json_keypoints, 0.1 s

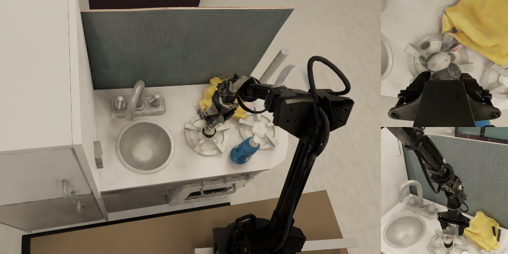R 328 12 84, -1 -1 -100, 32 -95 1, 44. Camera -6 249 765, 40 -21 -89, -6 -98 21
{"arm": {"points": [328.3, 13.4, 203.7, 317.3, 42.6, 83.5, 337.8, -18.2, 84.0]}}

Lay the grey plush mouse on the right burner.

{"arm": {"points": [329.0, -16.0, 203.1, 325.4, -8.2, 83.0, 331.9, -27.1, 83.3]}}
